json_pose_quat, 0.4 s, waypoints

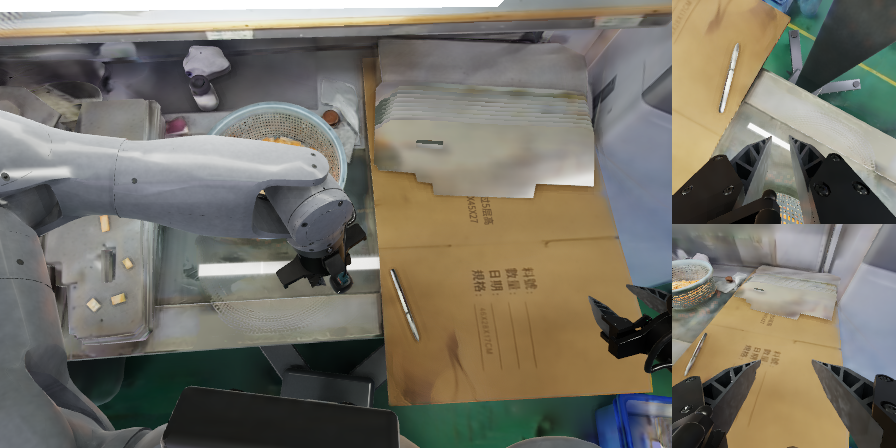R 254 -407 170, 66 26 -71, 38 -93 1, 59. L 258 10 91, -15 -13 -98, -62 78 -1, 19. Camera 95 -22 824, 33 4 -94, 11 -99 0
{"right": {"position": [0.254, -0.407, 0.170], "rotation": [0.071, -0.907, -0.178, -0.376], "gripper": 0.059}, "left": {"position": [0.258, 0.010, 0.091], "rotation": [0.091, 0.329, -0.939, 0.035], "gripper": 0.019}}

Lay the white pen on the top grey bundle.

{"right": {"position": [0.254, -0.407, 0.171], "rotation": [0.070, -0.907, -0.178, -0.375], "gripper": 0.060}, "left": {"position": [0.242, -0.126, 0.052], "rotation": [0.081, 0.213, -0.974, 0.018]}}
